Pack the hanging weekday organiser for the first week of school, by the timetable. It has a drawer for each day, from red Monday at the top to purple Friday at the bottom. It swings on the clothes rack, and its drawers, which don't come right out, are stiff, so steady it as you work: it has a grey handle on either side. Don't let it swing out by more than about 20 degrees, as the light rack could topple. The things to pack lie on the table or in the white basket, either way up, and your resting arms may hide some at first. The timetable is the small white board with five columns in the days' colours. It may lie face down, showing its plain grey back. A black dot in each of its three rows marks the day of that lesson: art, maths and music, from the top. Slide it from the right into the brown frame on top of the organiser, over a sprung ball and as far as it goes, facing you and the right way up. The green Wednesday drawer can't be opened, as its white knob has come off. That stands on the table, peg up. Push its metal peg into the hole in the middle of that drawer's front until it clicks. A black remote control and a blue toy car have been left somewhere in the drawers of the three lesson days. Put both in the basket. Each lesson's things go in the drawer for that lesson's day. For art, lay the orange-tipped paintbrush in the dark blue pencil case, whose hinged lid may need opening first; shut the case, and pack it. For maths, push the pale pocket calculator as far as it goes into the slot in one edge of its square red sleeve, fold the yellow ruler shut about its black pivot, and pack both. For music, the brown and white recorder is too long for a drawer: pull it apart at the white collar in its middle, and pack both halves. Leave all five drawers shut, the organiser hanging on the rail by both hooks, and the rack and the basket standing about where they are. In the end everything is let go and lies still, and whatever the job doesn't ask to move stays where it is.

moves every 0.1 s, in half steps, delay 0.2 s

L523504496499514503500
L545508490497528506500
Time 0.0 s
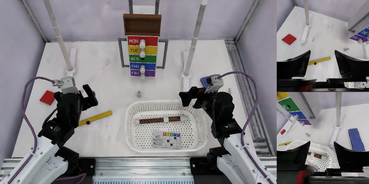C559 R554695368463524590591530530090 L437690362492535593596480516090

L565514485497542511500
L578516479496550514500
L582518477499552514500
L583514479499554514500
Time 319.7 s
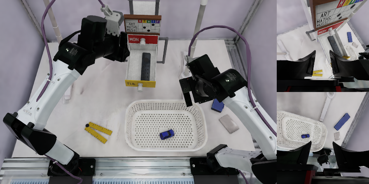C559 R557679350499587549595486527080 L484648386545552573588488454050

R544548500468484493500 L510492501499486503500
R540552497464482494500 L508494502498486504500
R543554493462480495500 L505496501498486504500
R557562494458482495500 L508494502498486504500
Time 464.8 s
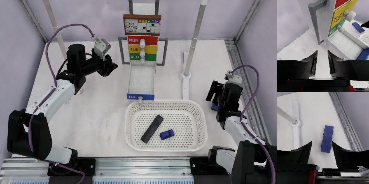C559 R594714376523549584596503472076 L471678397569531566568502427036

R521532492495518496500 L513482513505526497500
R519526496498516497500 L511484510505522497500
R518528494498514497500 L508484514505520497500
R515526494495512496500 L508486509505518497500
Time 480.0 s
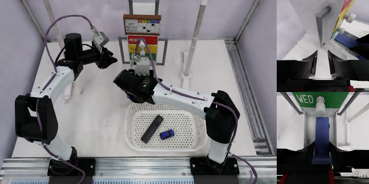C559 R502693377508555583600495493052 L471677404580529553554503416036

R486496496503498505490
R488496495503498505490
R492498498
R497498499
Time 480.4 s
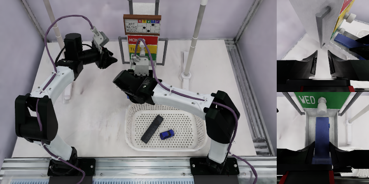C559 R501692377507554584600496494052 L471677404580529553554503416036

hold
hold
hold
hold
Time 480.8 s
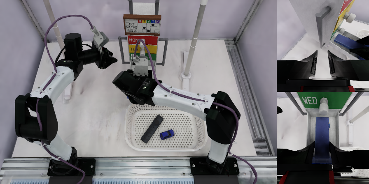C559 R500692377506553585600498495052 L471677404580529553554503416036

R502502499500500500514
R502502499499500498510
R501500502500500500509
R500502500
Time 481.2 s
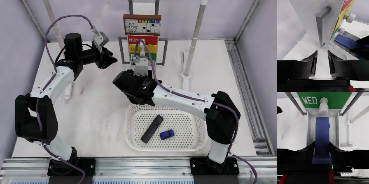C559 R500692377506553585600498495057 L471677404580529553554503416036

hold
R499504498
R497494502494500501500 L509504511502500499500
R491482505489500504500 L518508522504500500500
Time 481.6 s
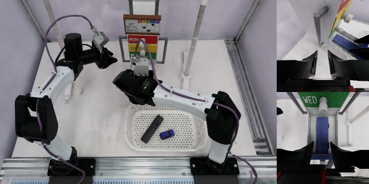C559 R500691377506552585600498494061 L471677404580529553554503416036

R492468502481500507500 L525510527
R487460498475498508500 L529516529
R490478483473498505500 L524518530
R492502463474498499500 L516514528
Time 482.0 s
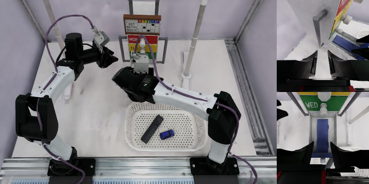C559 R500688377505553585600499494061 L472676405580527553554505416036

R490508443474496495500 L509504527
R486494434475496496500 L508498525
R481476437480496498500 L507496524
R486474445485498497500 L506496522
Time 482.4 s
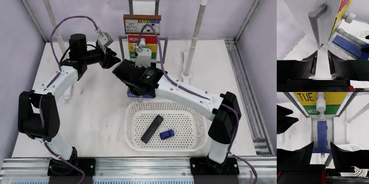C559 R500679375504558581600502493061 L475679406580528552553505416036

R502492445495500491500 L506496522
R514506441505502485500 L506496522
R519522442524500481475 L506498518
R528526449539500484475 L503500510
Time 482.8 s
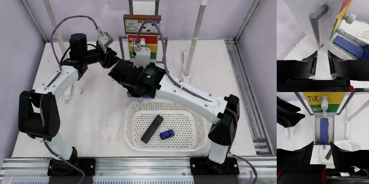C559 R498671368501560580600505495061 L475679406580528553554505416036

R523520461552500490482
R505506474561500501500
R486500480558500508500
R476502484553502511500
